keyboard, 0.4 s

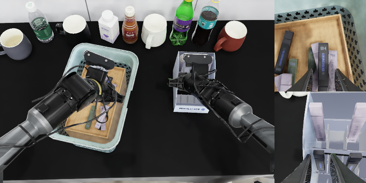R 158 750 384, -15 76 63, 99 14 7, 22. L -85 686 310, 15 89 43, 94 1 -35, 28. Camera 856, 1 91 41, 100 -1 0

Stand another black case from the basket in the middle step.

R> d1 r10 w2 x4 L> r3 x19
